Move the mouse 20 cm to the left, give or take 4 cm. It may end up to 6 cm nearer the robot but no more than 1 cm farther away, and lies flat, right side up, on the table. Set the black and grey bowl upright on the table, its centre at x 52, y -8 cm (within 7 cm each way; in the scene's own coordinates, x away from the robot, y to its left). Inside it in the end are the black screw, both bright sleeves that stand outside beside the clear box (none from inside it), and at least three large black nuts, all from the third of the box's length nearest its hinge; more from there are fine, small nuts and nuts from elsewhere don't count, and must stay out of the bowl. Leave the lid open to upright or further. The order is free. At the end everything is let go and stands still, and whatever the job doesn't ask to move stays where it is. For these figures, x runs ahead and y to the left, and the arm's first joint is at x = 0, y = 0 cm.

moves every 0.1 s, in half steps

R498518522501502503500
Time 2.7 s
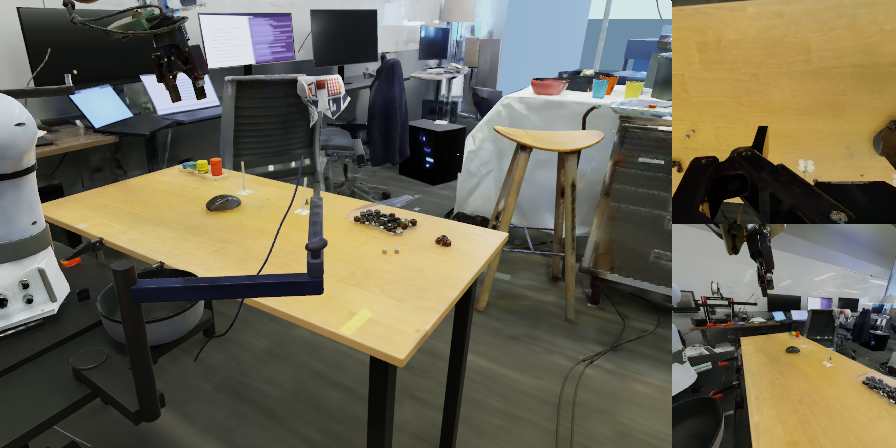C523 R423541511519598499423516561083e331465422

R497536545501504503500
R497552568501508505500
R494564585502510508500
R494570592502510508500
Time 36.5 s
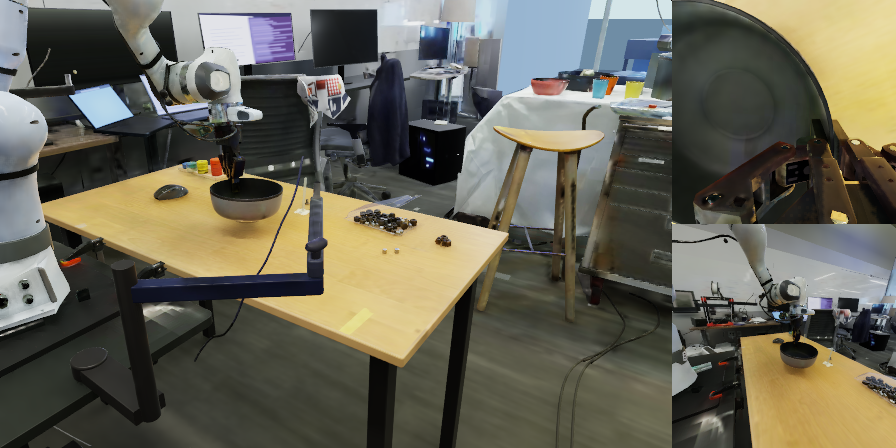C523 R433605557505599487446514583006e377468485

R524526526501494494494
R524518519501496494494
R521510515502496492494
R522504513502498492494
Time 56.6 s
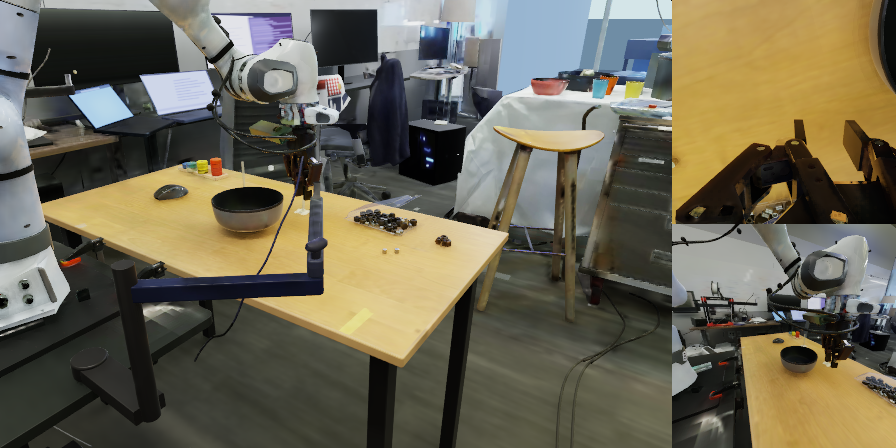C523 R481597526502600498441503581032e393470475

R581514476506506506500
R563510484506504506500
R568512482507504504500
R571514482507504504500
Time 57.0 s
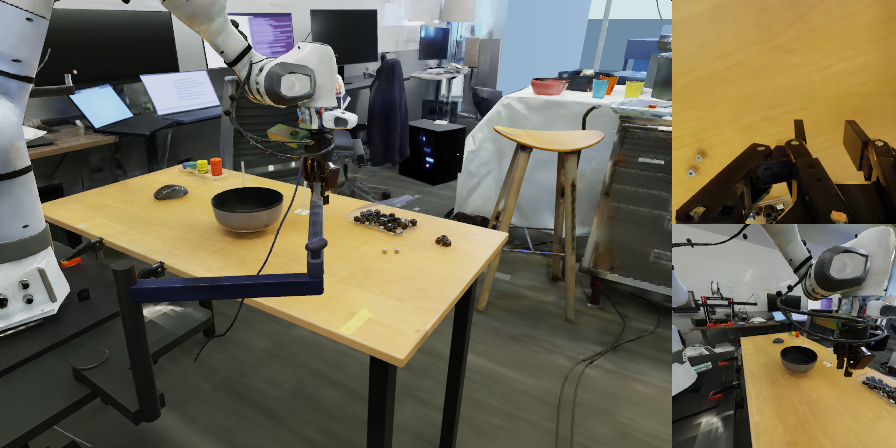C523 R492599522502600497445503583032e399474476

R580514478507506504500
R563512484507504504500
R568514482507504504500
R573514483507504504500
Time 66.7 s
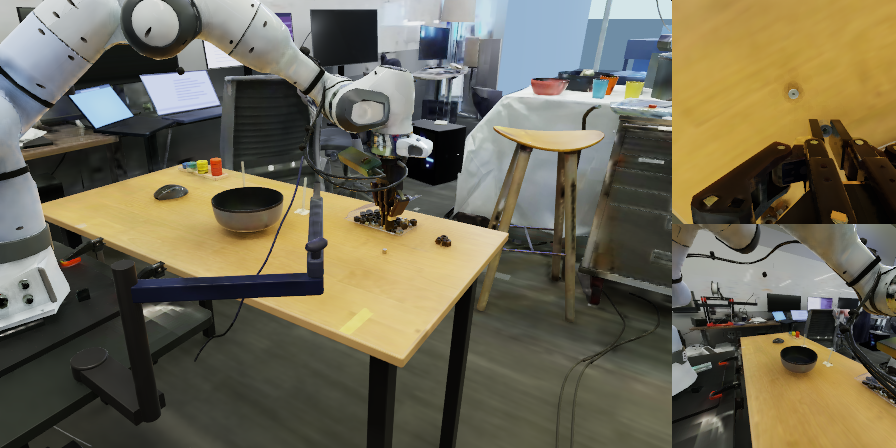C523 R529609511500600502457498590010e422499475

R373460515495506501490
R369458513495506501490
R389460504496506500490
R389460504496506500490
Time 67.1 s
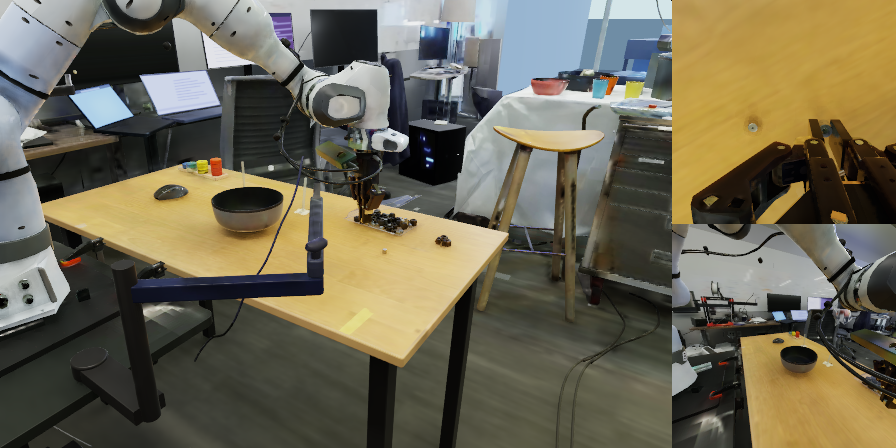C523 R516607516499600503457497590010e415490476

R387460503494506499490
R389462504494506499490
R384460508494504499490
R379458508494504499490
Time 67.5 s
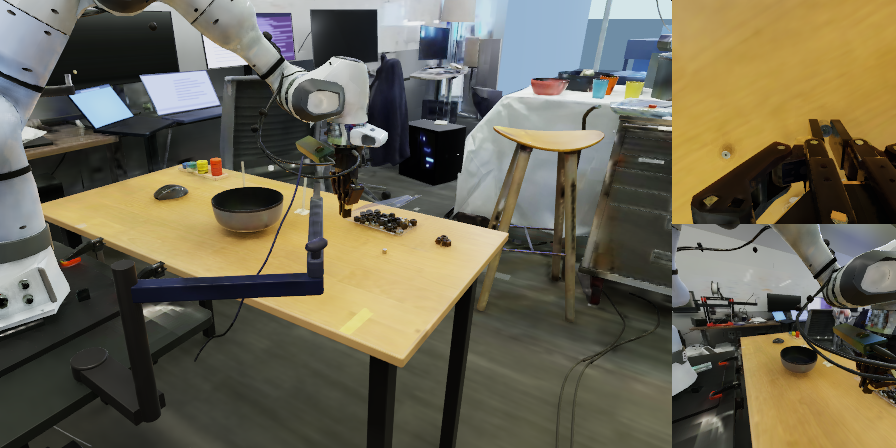C523 R504605520499600503458497591010e408482476

R378458507494504499490
R402462498493504496490
R400462497493504496490
R397464497493504496490
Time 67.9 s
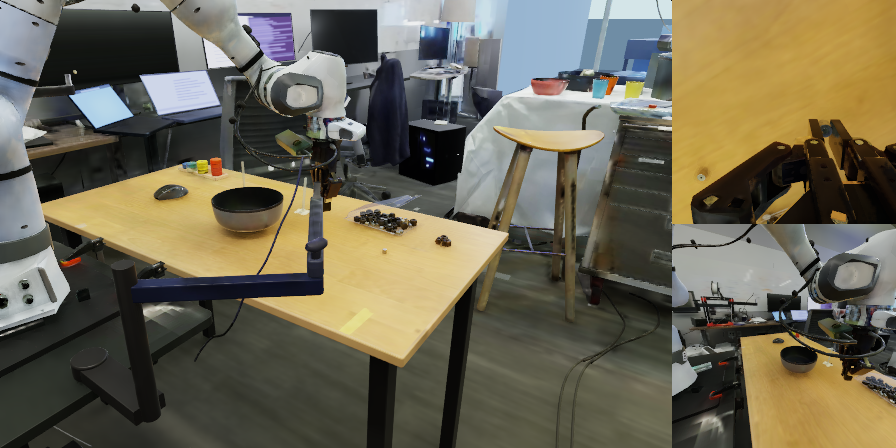C523 R492603523498600503458497591010e401476476

R387464503493504496490
R405466500495504497490
R402464500495504497490
R401464499495504497490
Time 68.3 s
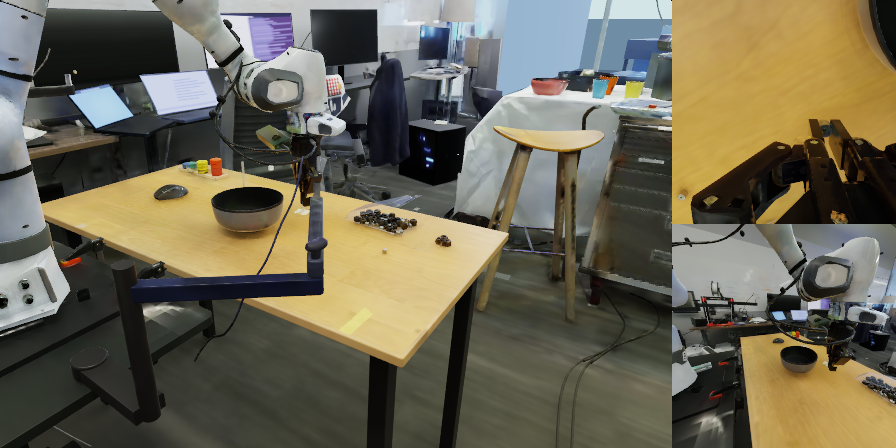C523 R481601527498600503458496591010e395471475

R391464500493504496490
R409468497494504494490
R405466500494504494490
R401466499496504495490
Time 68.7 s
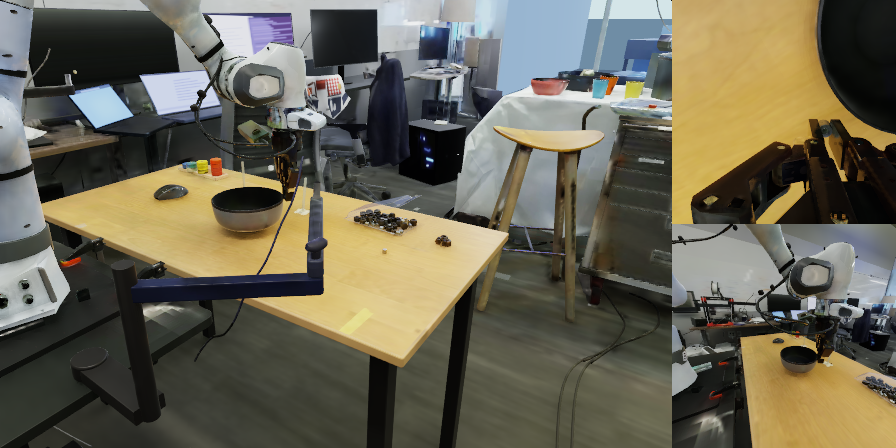C523 R469599530498600503458497591010e389468473

R392466501496504495490
R411470497496504495490
R407470496496504495490
R404474497494504494490
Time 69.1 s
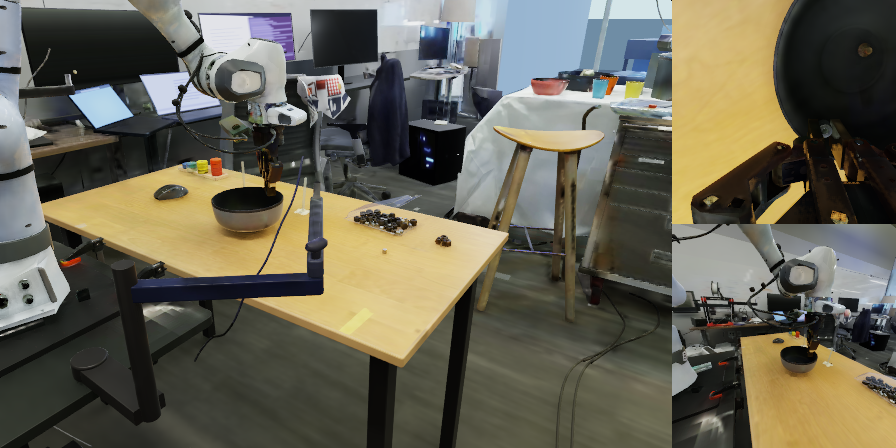C523 R458597534498600503458496591010e383464472

R395476501494504494490
R413478498494504494490
R420500494496504495490
R426524491496504495490
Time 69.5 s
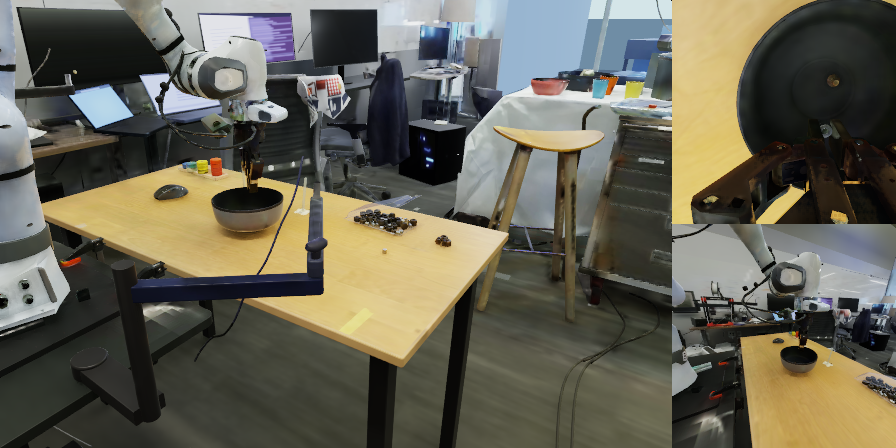C523 R447597537498600502458497591010e378462471

R440528488496504495490
R455548485496504495490
R471558485496502495490
R483560485496502495490
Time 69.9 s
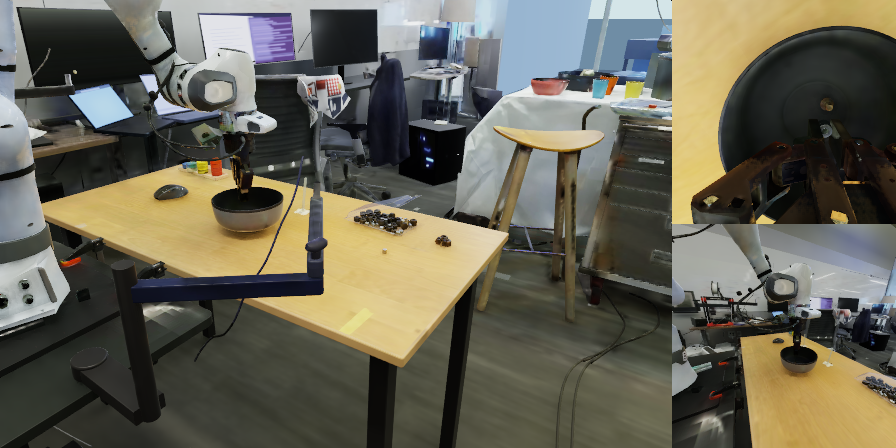C523 R442604537498600503458497591010e378463472

R488560486495502497490
R491552488495504497490
R492542490495504497490
R492532490496504495490
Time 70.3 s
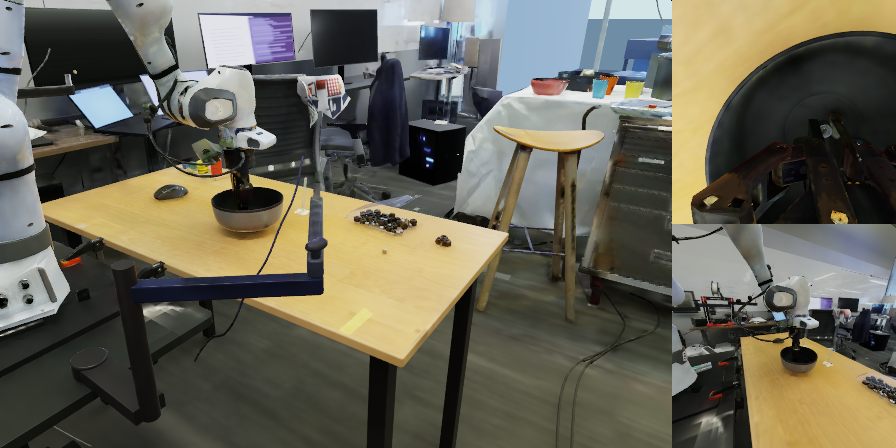C523 R441612537498600502458497591010e383466476

R493518491496502495490
R493512491
R493510491
R493510491
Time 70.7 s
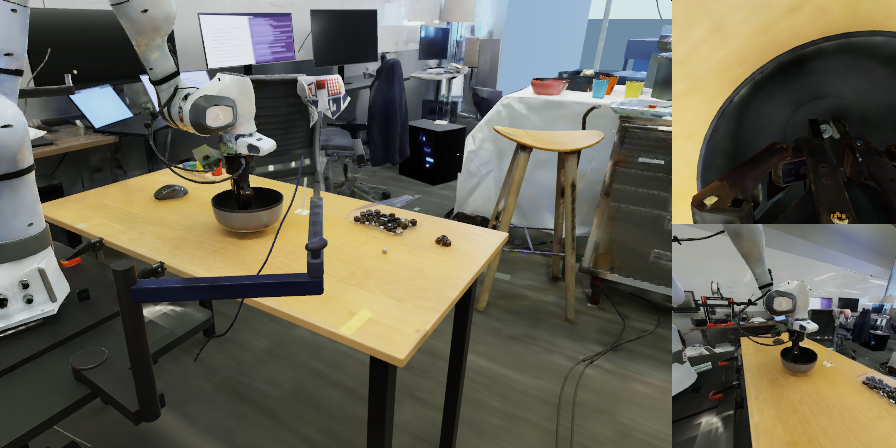C523 R441615537499600502458497591010e385467477

R493514491
R493516491
R493512491
R493506491497504498522
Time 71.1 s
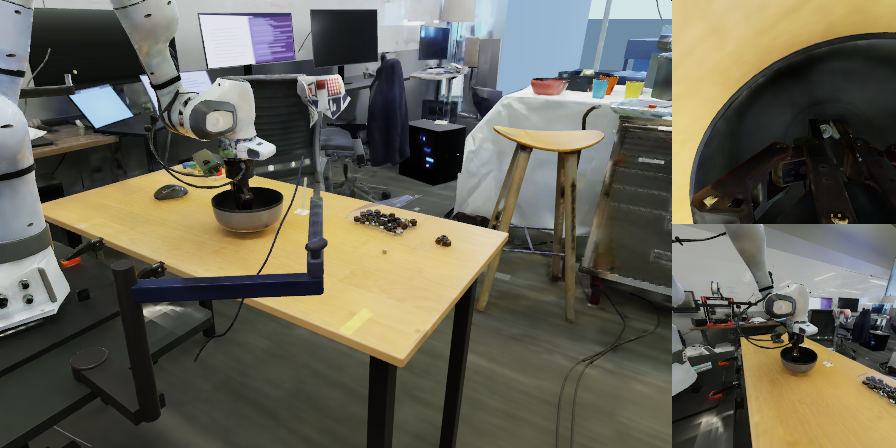C523 R441618537499600502458497591010e386468479

R493500491497504498522
R495496492497504498522
R495494492497504498513
R495494492497502498505
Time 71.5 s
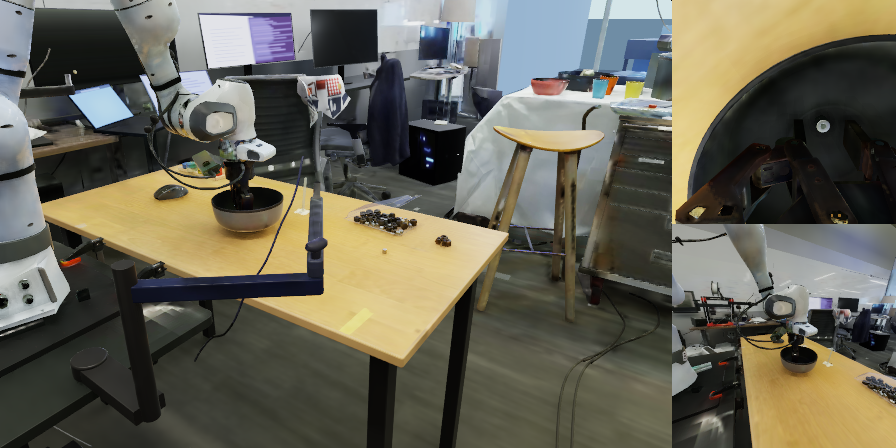C523 R441619537499600502458497591032e386468479

R495494492
R495494492
R495494492
R495494492
R495494492
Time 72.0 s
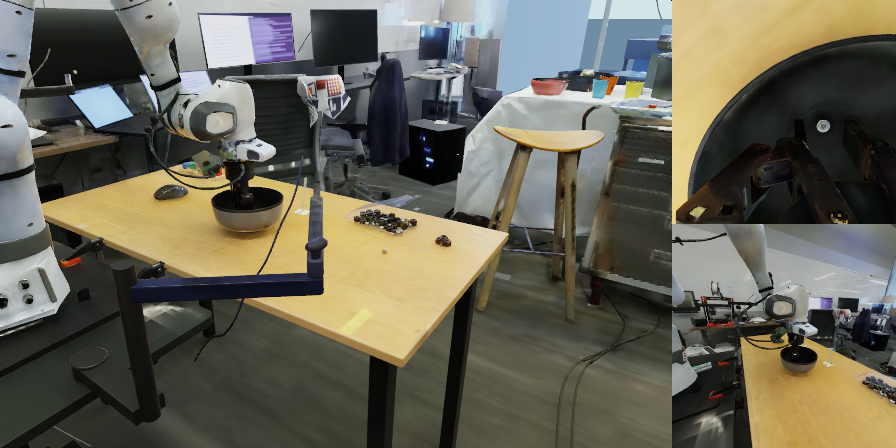C523 R441619536499600502458498591032e386468479

R495494492
R495494492
R495494492
R495492492
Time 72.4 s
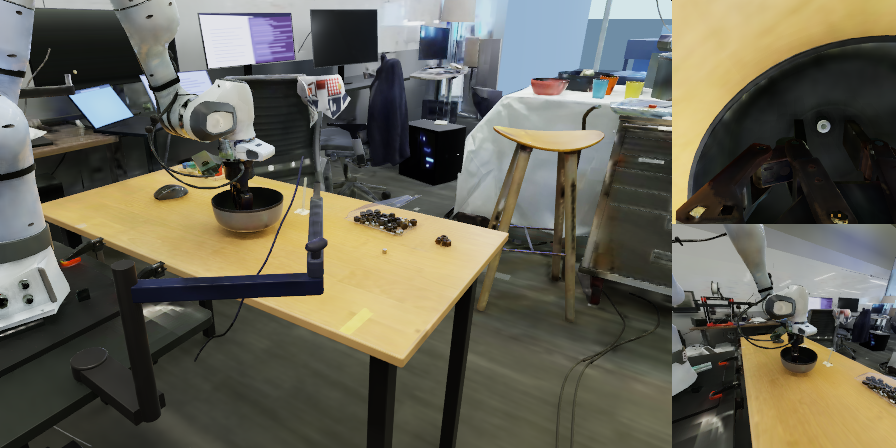C523 R441619536500600501459499591032e386468479

R495492492
R497492494
R496494495
R496496495
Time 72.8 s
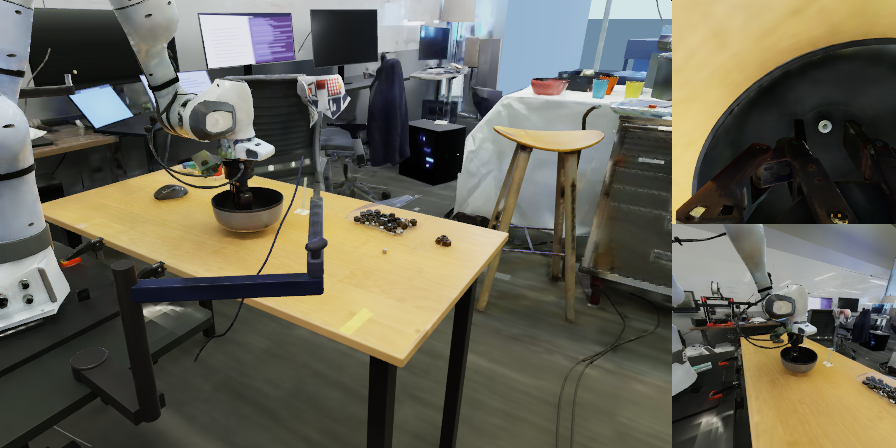C523 R441618536500600501459499591032e386468479

R496496495
R498496496
R498496496
R497496498
R497496498
R497496498
R498496496
R498496496
R498496496
R498496496
R498496496
R498496496
R498496499
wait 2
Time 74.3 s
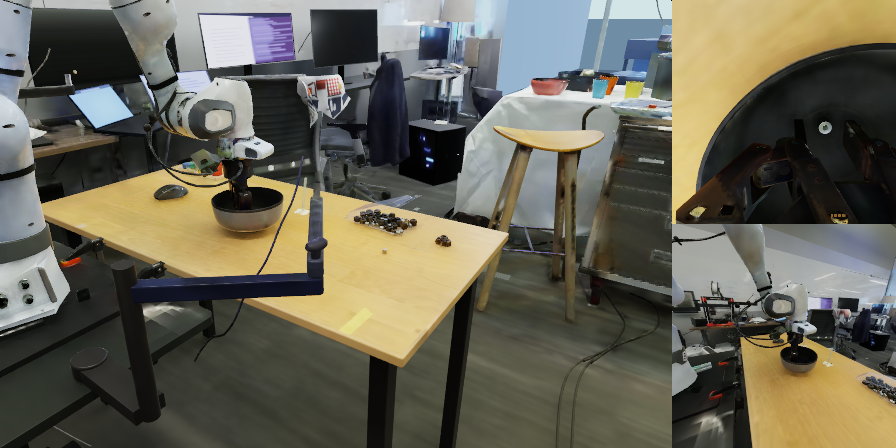C523 R440618536500600501459499591032e385468478

hold
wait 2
R500472500
R500444500
R505396499
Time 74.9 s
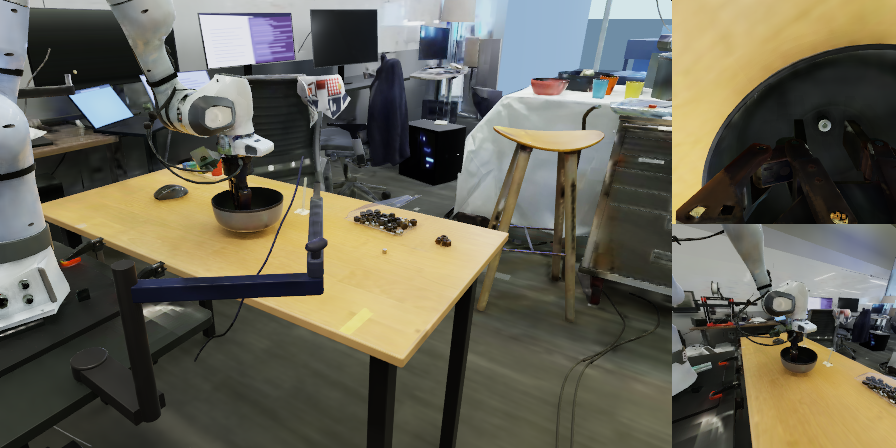C523 R440615535499600500459500591032e383466476

R510360499
R534370490
R558396481
R579430472
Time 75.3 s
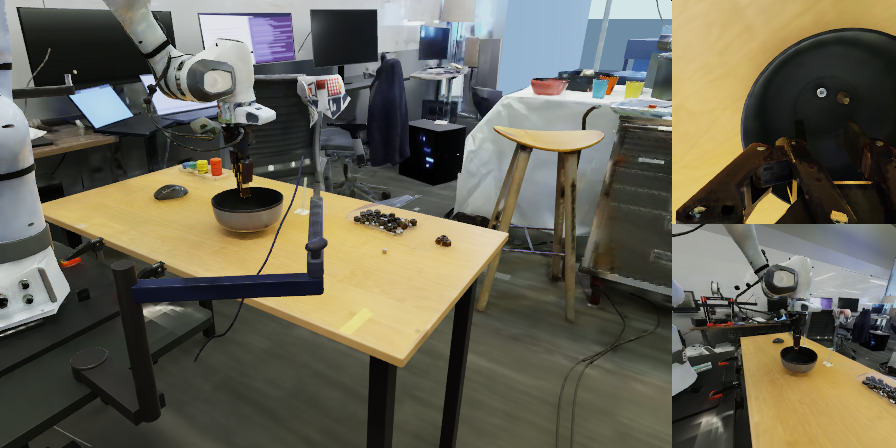C523 R444596533501600500460500591032e375461468

R566468479
R573496483
R580514487
R594522486
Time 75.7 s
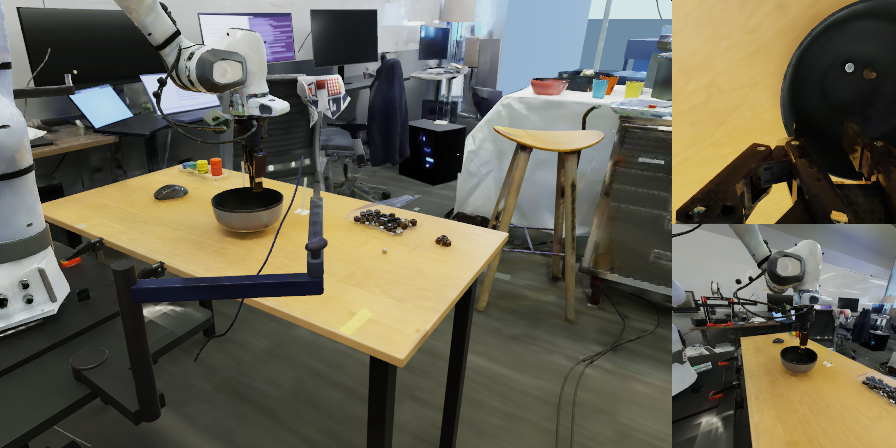C523 R453592528501600500460501592032e376461467

R587524491
R591528491
R596530491
R601528490
